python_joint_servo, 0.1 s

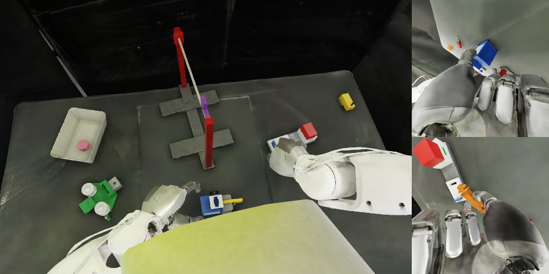R joints 105 -59 -50 115 -136 16 -22, 394 -244 60, 32 -43 -84, -81 -59 -1, 12, tips -45 -86 194, -43 -105 195, -27 -77 97, -7 -79 92, 11 -86 82. L joints 29 -55 22 118 -110 -3 -27, 310 37 58, -2 -49 -87, 100 -5 0, 64, tips -57 57 198, -56 132 198, -27 78 98, -5 80 94, 13 86 84. Camera 171 32 800, 41 -7 -91, -17 -99 0
right.servo_j([1.829, -1.028, -0.878, 2.009, -2.371, 0.271, -0.385])
right.gripper.move(0.012)
right.move_thumb(-0.045, -0.086, 0.194)
right.move_index(-0.043, -0.105, 0.195)
right.move_middle(-0.027, -0.077, 0.097)
right.move_ring(-0.007, -0.079, 0.092)
right.move_little(0.011, -0.086, 0.082)
left.servo_j([0.501, -0.957, 0.380, 2.052, -1.926, -0.054, -0.465])
left.gripper.move(0.064)
left.move_thumb(-0.057, 0.057, 0.198)
left.move_index(-0.056, 0.132, 0.198)
left.move_middle(-0.027, 0.078, 0.098)
left.move_ring(-0.005, 0.080, 0.094)
left.move_little(0.013, 0.086, 0.084)

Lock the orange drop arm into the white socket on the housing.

right.gripper.move(0.000)
left.servo_j([0.496, -0.955, 0.381, 2.055, -1.924, -0.059, -0.460])
left.gripper.move(0.066)
left.move_thumb(-0.056, 0.058, 0.198)
left.move_ring(-0.005, 0.079, 0.094)
